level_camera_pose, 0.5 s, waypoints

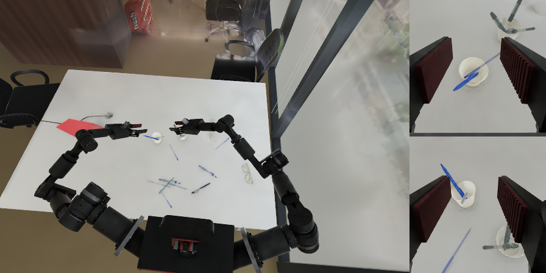R -165 1133 697, -72 59 37, 51 9 86, 47. L -359 1139 682, 58 65 50, 71 -9 -70, 48. Camera 1367, 2 88 48, 100 -2 0
R459783424428559537551509586047 L410785420558565550571491430048

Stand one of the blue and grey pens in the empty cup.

R465774424432564537551504586049 L412778420553568550570498429049
